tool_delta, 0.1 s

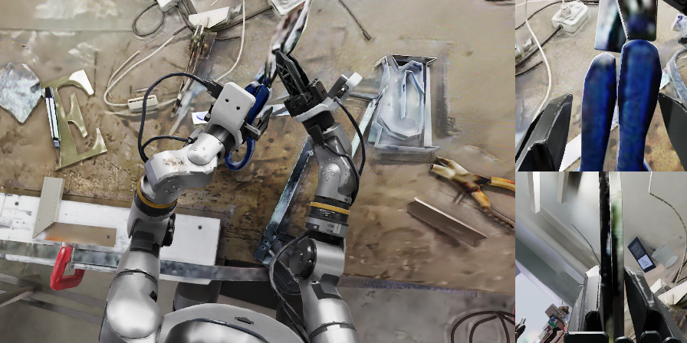R 40 616 301, -51 -32 80, 38 75 54, 17. L -9 683 251, 46 48 75, 85 1 -53, 62. Camera 802, 0 98 18, 100 0 0

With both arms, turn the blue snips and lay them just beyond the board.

R496497504504500503486 L501505495502500498489
